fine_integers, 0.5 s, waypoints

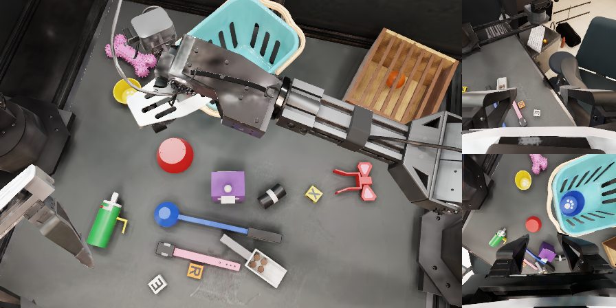R 91 111 180, 15 24 -96, 69 -72 -7, 70. L -185 142 322, -38 -66 -65, -87 50 0, 70. Camera -115 -29 700, 28 8 -96, 24 -97 -1
9134,11056,18046,-27483,-10913,-3466,6996,-18526,14157,32195,11727,-20262,5338,7030

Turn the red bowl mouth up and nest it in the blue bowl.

3184,12282,9889,-28228,-10214,-3901,7068,-18542,14244,32967,11549,-20193,5403,7029
